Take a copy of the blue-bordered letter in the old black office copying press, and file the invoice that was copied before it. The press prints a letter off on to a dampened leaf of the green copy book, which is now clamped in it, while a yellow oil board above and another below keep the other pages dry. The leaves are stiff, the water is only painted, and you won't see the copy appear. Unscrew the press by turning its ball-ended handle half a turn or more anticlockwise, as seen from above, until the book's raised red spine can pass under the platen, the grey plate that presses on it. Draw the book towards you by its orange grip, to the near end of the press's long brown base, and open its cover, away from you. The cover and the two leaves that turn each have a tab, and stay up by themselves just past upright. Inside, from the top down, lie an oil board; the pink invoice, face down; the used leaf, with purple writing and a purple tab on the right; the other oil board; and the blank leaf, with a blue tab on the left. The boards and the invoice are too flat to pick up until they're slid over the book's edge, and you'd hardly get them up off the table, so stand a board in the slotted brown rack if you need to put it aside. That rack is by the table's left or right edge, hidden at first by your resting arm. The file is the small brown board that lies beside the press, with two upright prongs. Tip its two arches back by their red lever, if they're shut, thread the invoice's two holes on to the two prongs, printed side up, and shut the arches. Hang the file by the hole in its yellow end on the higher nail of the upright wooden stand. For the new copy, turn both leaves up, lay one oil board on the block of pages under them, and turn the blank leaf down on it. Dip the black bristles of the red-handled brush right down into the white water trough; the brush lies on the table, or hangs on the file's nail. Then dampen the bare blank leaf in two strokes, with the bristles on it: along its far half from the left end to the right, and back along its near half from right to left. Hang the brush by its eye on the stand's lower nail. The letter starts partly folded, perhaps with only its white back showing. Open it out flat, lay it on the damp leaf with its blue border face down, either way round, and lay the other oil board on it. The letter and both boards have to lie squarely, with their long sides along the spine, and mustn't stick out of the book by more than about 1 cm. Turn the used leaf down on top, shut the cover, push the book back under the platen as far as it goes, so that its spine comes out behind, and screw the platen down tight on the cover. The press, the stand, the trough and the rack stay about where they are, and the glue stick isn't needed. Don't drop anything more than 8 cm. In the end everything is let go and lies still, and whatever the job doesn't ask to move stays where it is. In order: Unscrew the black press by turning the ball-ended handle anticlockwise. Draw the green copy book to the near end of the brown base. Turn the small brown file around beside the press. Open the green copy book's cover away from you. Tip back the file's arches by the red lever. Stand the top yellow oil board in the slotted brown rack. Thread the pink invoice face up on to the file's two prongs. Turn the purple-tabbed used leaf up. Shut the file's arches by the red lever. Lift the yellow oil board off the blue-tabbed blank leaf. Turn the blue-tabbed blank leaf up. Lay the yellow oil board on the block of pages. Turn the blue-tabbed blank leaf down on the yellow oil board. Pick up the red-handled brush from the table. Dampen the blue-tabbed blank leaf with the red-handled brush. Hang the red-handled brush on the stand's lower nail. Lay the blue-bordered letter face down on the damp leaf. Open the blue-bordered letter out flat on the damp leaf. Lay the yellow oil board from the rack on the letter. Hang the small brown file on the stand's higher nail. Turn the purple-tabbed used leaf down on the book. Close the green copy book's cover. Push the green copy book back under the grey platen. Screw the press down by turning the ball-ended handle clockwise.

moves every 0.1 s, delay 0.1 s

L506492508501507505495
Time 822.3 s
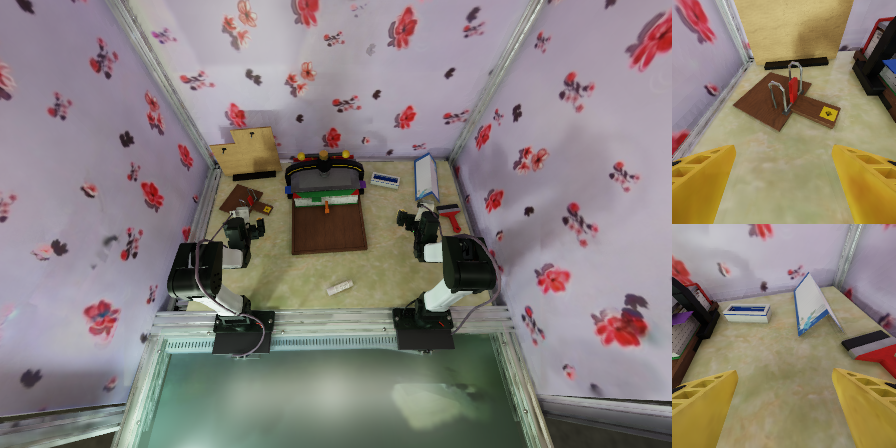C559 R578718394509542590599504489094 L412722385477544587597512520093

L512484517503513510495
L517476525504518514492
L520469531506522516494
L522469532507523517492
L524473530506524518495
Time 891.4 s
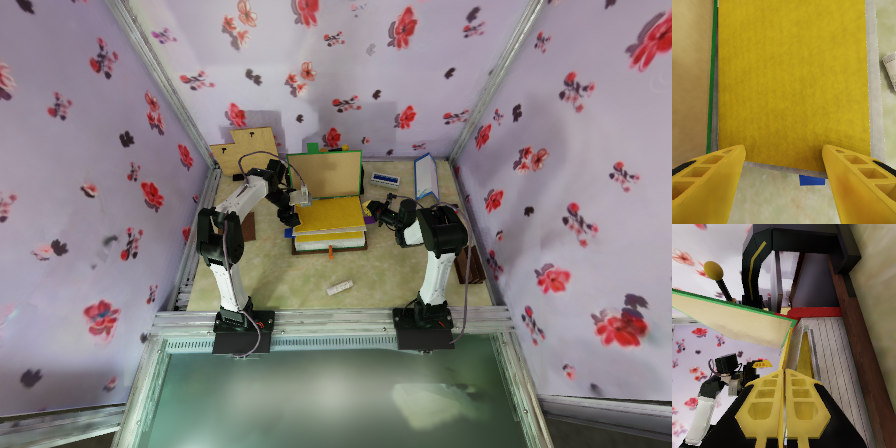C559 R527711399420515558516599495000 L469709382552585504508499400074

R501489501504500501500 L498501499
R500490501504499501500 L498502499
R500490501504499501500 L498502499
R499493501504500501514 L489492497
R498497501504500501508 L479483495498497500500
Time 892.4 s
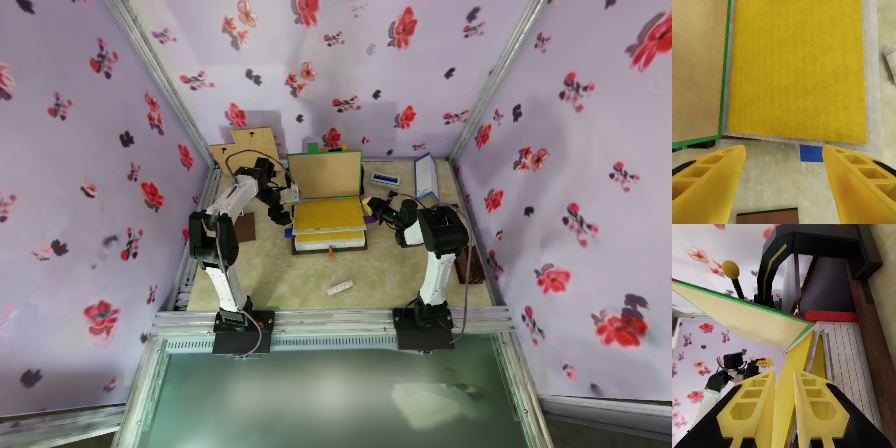C559 R527708400420510559514599503018 L460707381551586506511501401074

R498527502496501499508 L484528495496501499500
R497524504497501500510 L495533493495500500500
R497520505498502500507 L504535493495500500500
R497519507499502500510 L506538495496500500500
R496517509500502500507 L504539497496499500500
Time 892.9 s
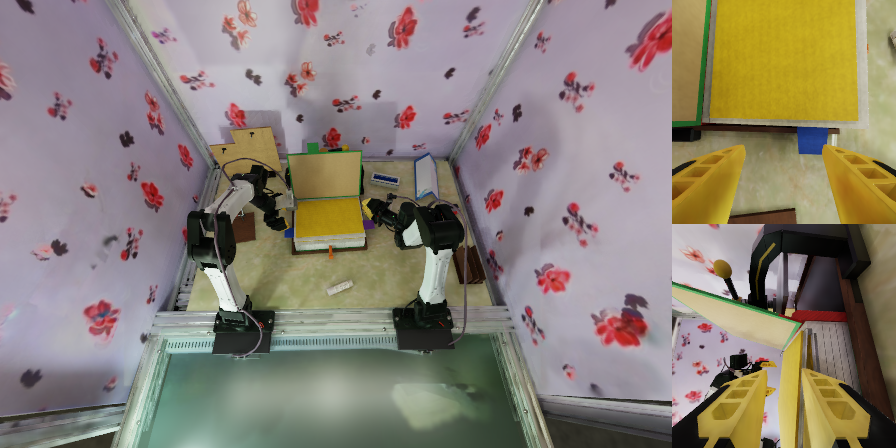C559 R527712400420510559514599502034 L456714380551586505511499401074

R496515509 L504533498496499500500
R497512508 L503524499496499500500
R507507501500501499500 L502511502498500500500
R516506495501500498500 L502505503500502500500
R516506493 L502504502
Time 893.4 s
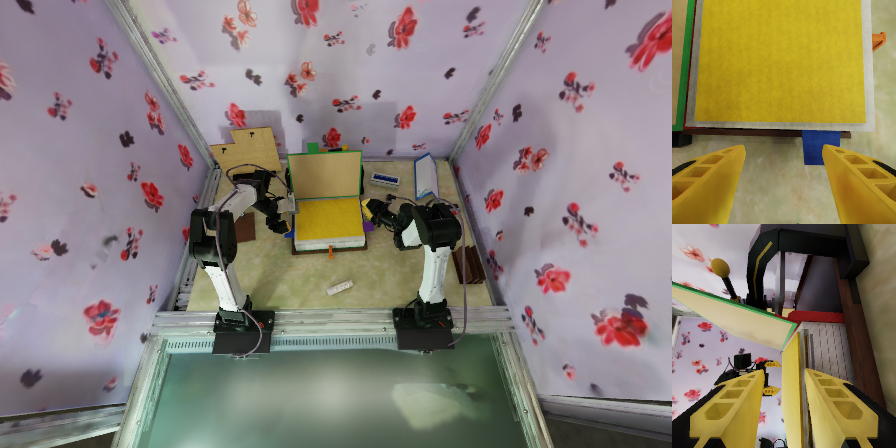C559 R527713400420509559514599504039 L456719380551586506511501401074

R518507491 L502504502
R515503492500498498500 L502504502
R512502493500498498500 L502505501
R511503493 L502506501
R508506493498498498500 L502506501
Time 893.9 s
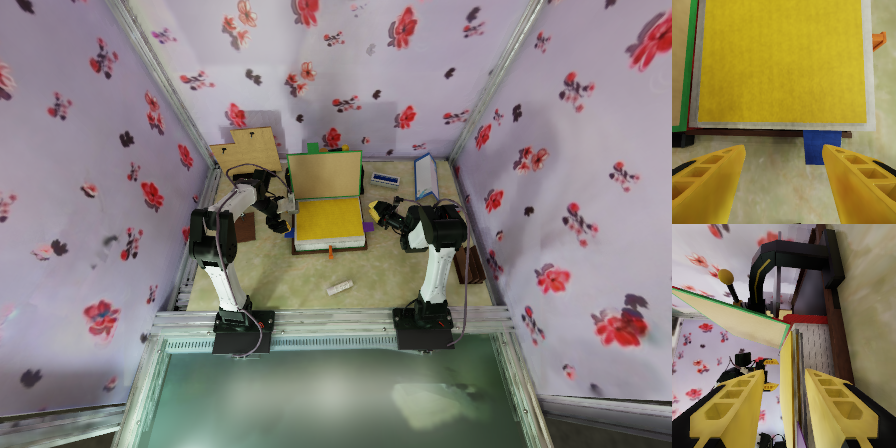C559 R535714398420510559515599504039 L456719381551586507510501401074

R508509493496498498500 L502506500
R508509494496498499500 L502506501
R508511494495499499500 L502506501
R505513494494499499500 L502506500
R502512495495499499500 L502505501
